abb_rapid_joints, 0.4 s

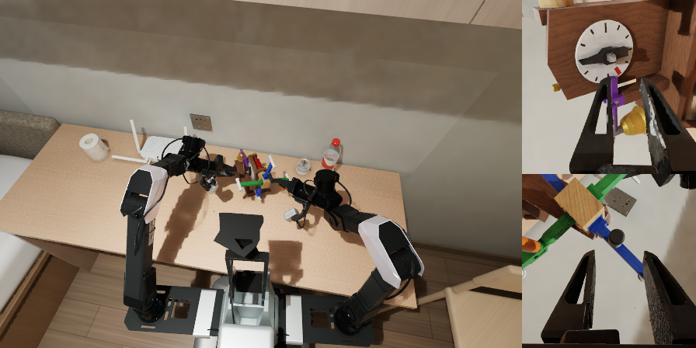R joints 27 93 -49 -27 29 -129, 353 -79 219, 51 80 -31, -20 46 86, 34. L joints -13 120 -91 16 -50 134, 434 94 146, 17 -86 -48, -14 46 -87, 22. Camera -130 -29 989, 56 2 -83, 5 -100 2
T_ROB_R: MoveAbsJ [26.6,92.6,-49.2,-26.6,28.7,-129.3], vmax, fine, tool0;
T_ROB_R: g_MoveTo 33.5;
T_ROB_L: MoveAbsJ [-13.5,120.4,-90.9,15.8,-50.0,134.4], vmax, fine, tool0;
T_ROB_L: g_MoveTo 21.7;

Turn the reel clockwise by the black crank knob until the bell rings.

T_ROB_R: MoveAbsJ [29.2,97.9,-51.9,-29.6,26.0,-127.7], vmax, fine, tool0;
T_ROB_R: g_MoveTo 29.4;
T_ROB_L: g_MoveTo 21.9;
